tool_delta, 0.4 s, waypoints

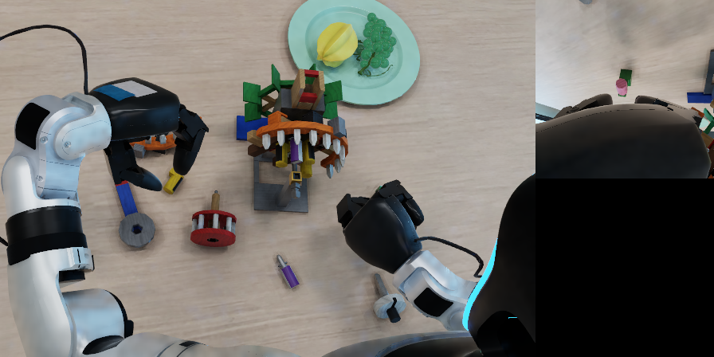R 290 654 274, 39 71 58, -90 16 40, 25, tips -34 69 133, -34 99 125, -59 42 53. L -11 545 251, 40 78 -48, 77 0 64, 20, tips 24 70 118, 25 98 120, 54 44 49. Camera 728, 17 89 42, 98 -19 0

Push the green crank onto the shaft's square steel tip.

R513497544483483511507t500500500i500499500 L500500500500500500506t500501500i500499500
